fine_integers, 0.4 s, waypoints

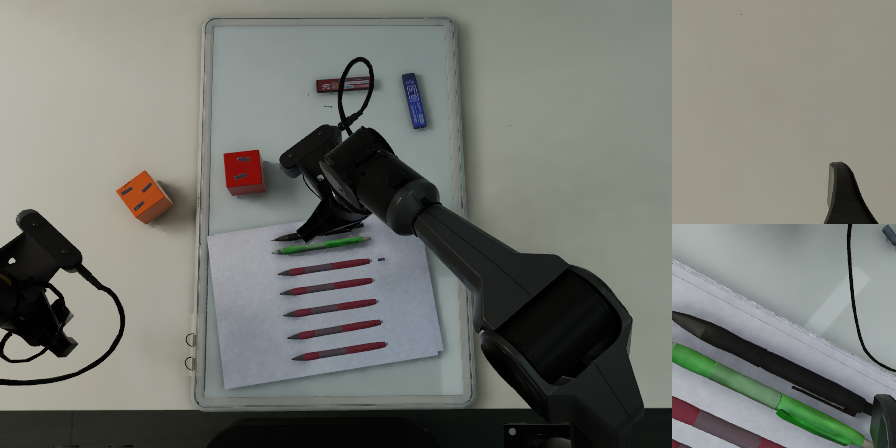R 340 -53 63, -1 -1 -100, 58 -81 1, 2. L 223 324 124, -1 -1 -100, -69 -73 1, 40. Camera 164 -17 865, 19 -2 -98, -4 -100 1
33966,-5286,6305,29810,9556,-182,244,22278,32370,12396,29073,-11597,-42,4021

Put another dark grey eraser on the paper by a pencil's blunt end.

29068,-7552,6316,26228,17135,-52,0,22297,32386,12396,29087,-11590,-37,3966
